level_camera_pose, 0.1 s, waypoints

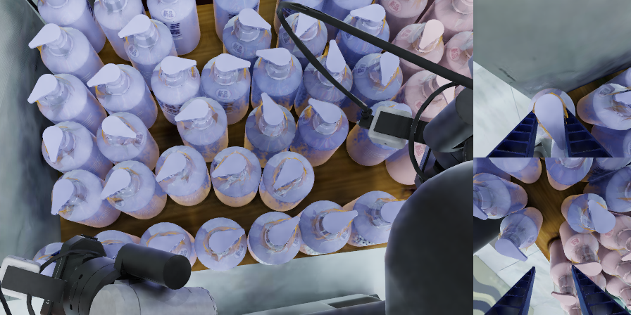R 267 732 133, -1 100 0, 37 0 93, 53. L -268 783 -5, -68 71 18, 26 1 97, 32. Camera 978, 0 98 20, 100 0 0
R567683283499600500537500593053 L433696249432571518526501597032

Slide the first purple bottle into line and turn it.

R567683283500600500537500593053 L433696251430571503504500600000
